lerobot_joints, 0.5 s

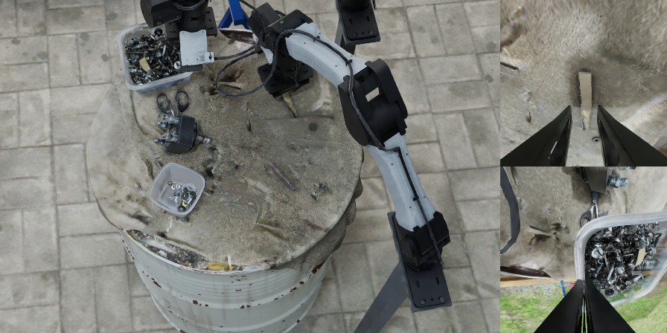R joints 19 115 103 -70 3 -74, 400 -182 130, 16 0 -99, 99 4 16, 2. L joints -64 135 113 -67 0 11, 204 -100 23, 0 -1 -100, -96 -27 0, 38. Camera 409 686 1533, -6 -38 -92, -99 16 0
{"right_j1.pos": 19.1, "right_j2.pos": 114.7, "right_j3.pos": 103.5, "right_j4.pos": -69.9, "right_j5.pos": 3.2, "right_j6.pos": -73.5, "right_grip.pos": 2, "left_j1.pos": -63.7, "left_j2.pos": 135.2, "left_j3.pos": 112.6, "left_j4.pos": -66.9, "left_j5.pos": 0.0, "left_j6.pos": 10.6, "left_grip.pos": 39}

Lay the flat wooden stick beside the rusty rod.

{"right_j1.pos": 19.1, "right_j2.pos": 114.7, "right_j3.pos": 103.5, "right_j4.pos": -69.9, "right_j5.pos": 3.2, "right_j6.pos": -73.5, "right_grip.pos": 0, "left_j1.pos": -63.9, "left_j2.pos": 136.1, "left_j3.pos": 110.0, "left_j4.pos": -65.1, "left_j5.pos": 0.0, "left_j6.pos": 10.9, "left_grip.pos": 39}
